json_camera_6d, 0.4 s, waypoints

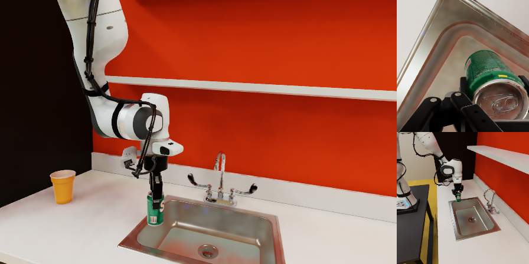R -142 228 697, -6 99 16, -28 -17 94, 57. Camera 559, 6 -98 -17
{"arm": {"position": [-0.142, 0.228, 0.697], "rotation": [-0.957, -0.010, -0.289, -0.283, -0.166, 0.944], "gripper": 0.057}}

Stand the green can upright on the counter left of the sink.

{"arm": {"position": [-0.310, 0.215, 0.675], "rotation": [-0.994, -0.045, -0.104, -0.095, -0.171, 0.981], "gripper": 0.017}}
